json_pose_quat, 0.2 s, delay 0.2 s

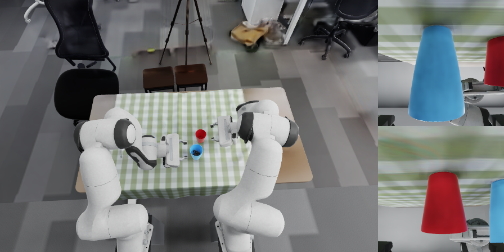R 511 -194 91, 2 97 -25, -100 3 3, 78. L 397 -22 105, 1 -99 -12, 100 1 -1, 78. Camera -95 -43 1261, 49 -1 -87, -4 -100 -2
{"right": {"position": [0.511, -0.194, 0.091], "rotation": [0.434, -0.543, 0.572, 0.435], "gripper": 0.078}, "left": {"position": [0.397, -0.022, 0.105], "rotation": [0.470, 0.524, 0.533, -0.469], "gripper": 0.078}}

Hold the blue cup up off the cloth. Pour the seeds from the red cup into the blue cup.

{"right": {"position": [0.507, -0.192, 0.097], "rotation": [0.433, -0.547, 0.575, 0.427]}, "left": {"position": [0.393, -0.020, 0.111], "rotation": [0.460, 0.527, 0.536, -0.472]}}
